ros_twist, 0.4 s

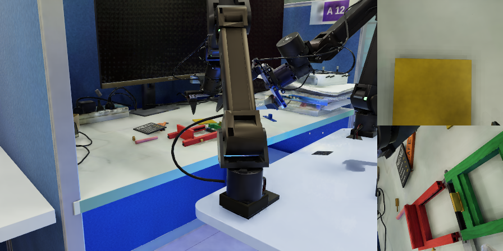R 241 -24 119, 74 39 -54, -33 -48 -81, 75. L 424 -37 48, 46 -19 -87, -38 -92 0, 85. Camera -294 702 267, 71 -65 -26, -68 -74 0

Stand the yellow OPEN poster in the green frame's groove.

right_twist: {linear: {x: 0.023, y: -0.090, z: 0.087}, angular: {x: 1.42, y: 0.25, z: -0.13}}
right_gripper: {position: 0.085}
left_twist: {linear: {x: 0.000, y: 0.001, z: 0.000}, angular: {x: 0.00, y: 0.00, z: 0.00}}
left_gripper: {position: 0.085}
